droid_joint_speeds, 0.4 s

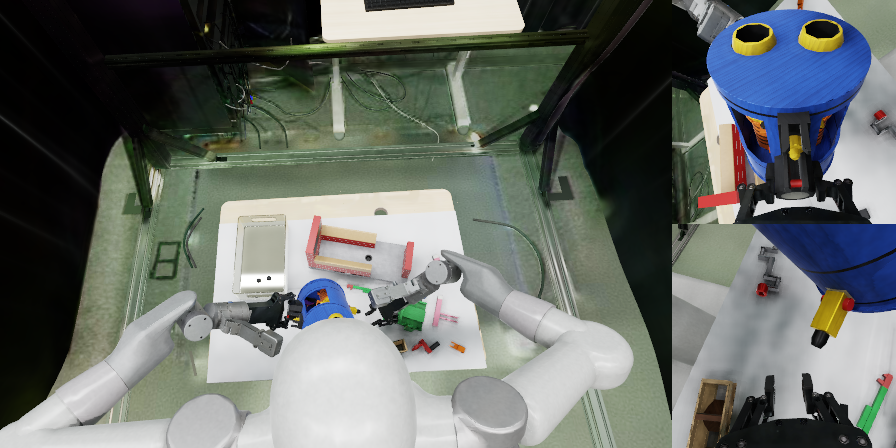R joints 50 57 -85 -95 25 -4 55, 281 -92 93, -24 66 -71, 94 34 0, 25. L joints -60 86 88 -127 -10 -14 -32, 280 117 232, 17 -76 -63, -77 30 -57, 34. Camera 30 4 1229, 43 -1 -90, -6 -100 -2

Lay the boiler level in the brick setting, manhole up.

[0.00, 0.00, 0.00, 0.00, 0.00, 0.00, 0.00, 0.63, -0.26, -0.14, -0.22, -0.08, 0.34, -0.22, -0.29, 1.00]
